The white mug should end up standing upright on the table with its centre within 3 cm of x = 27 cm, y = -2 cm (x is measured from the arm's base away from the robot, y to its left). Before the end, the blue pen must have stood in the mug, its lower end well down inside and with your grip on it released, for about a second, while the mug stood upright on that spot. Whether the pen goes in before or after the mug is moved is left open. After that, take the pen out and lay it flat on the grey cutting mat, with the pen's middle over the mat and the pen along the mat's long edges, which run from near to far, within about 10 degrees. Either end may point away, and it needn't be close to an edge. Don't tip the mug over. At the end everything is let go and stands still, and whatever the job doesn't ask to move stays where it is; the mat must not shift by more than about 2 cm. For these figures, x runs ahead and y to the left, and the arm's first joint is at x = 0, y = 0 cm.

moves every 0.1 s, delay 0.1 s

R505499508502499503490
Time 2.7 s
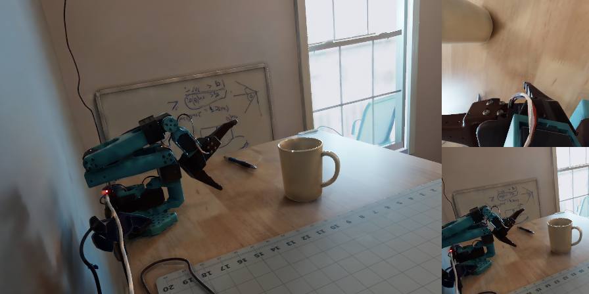C516 R496554392549586516428550451115

R511497517503498504490
R513497527504498507476
R513497532504497508481
R510498526503498506488
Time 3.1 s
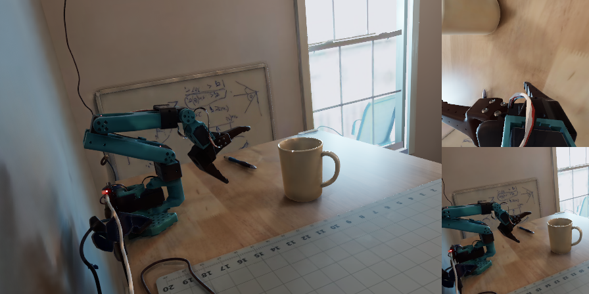C516 R499554398542589520426546451101

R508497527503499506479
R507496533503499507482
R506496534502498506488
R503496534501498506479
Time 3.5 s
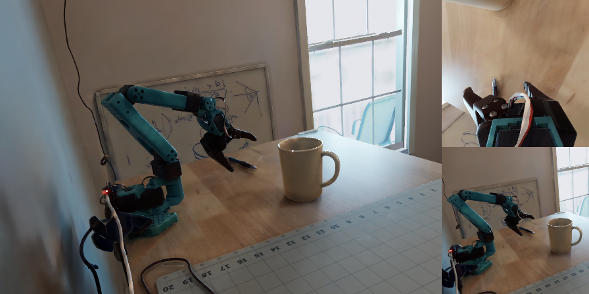C516 R502553409531592523422538450073

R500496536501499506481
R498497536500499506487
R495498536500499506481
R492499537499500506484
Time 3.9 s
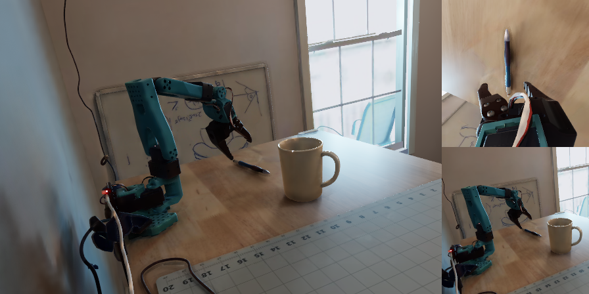C516 R503552424522595524420531448053

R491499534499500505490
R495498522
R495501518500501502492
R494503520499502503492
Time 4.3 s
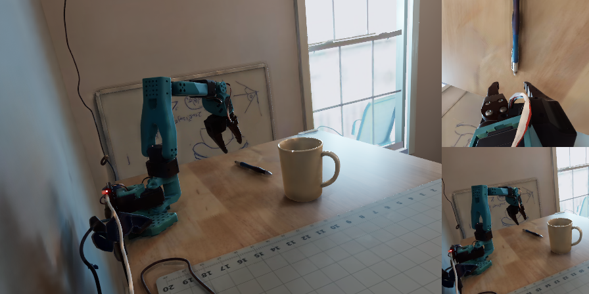C516 R500552437514597522418524447036

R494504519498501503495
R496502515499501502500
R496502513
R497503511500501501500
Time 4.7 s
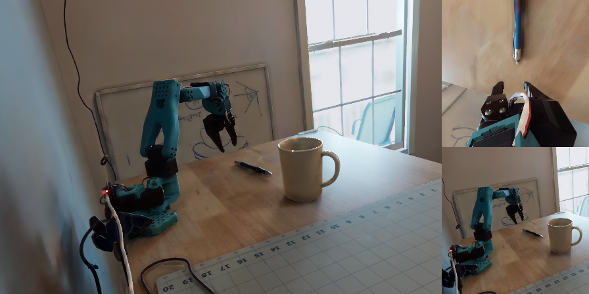C516 R498553442510598519417519447030

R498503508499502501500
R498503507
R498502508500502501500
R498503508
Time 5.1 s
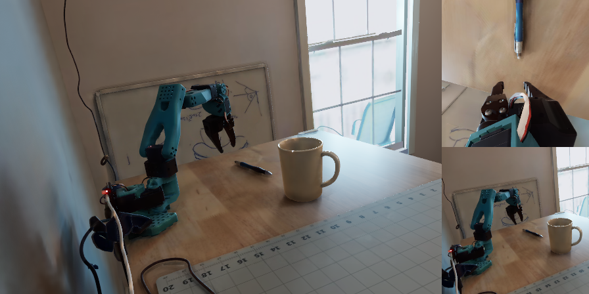C516 R497555446509598517416517448030

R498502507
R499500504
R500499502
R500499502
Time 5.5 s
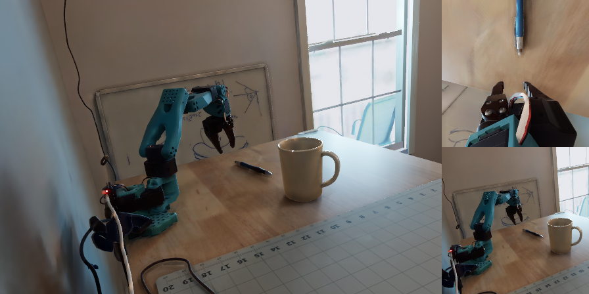C516 R497556448508598516416515448030

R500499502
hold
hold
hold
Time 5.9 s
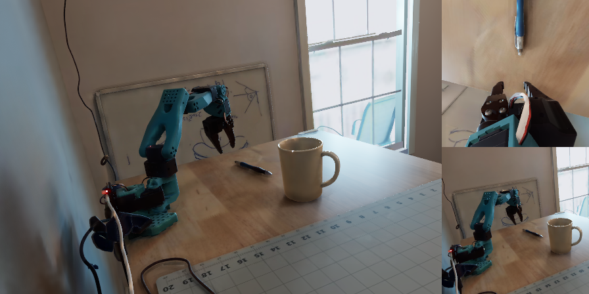C516 R497556448508598516416515448030

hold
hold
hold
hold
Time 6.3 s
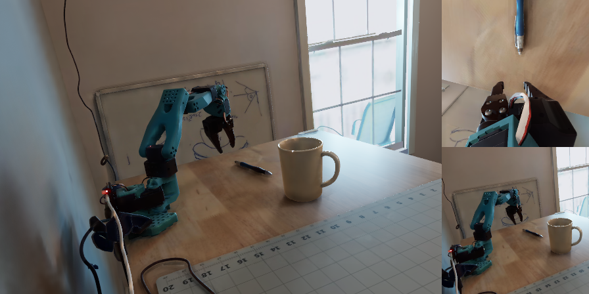C516 R497556448508598517415516449030

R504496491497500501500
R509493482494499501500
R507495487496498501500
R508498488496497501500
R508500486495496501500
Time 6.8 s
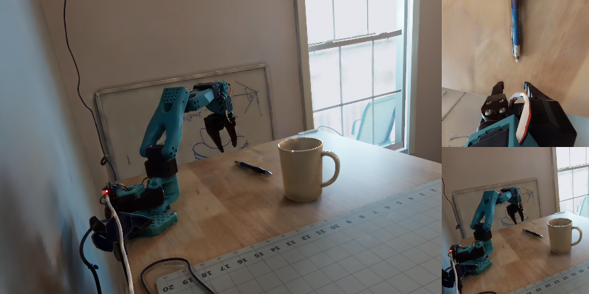C516 R498554444506599511414511450030

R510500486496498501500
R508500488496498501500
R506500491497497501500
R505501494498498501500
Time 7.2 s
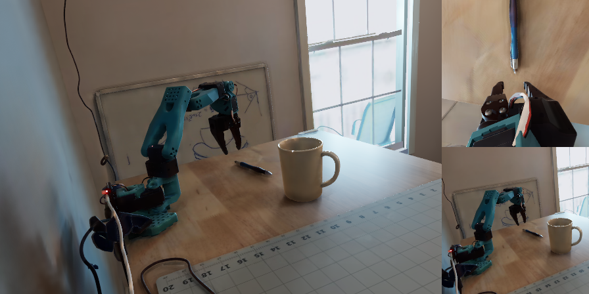C516 R500554439504600506414506449030

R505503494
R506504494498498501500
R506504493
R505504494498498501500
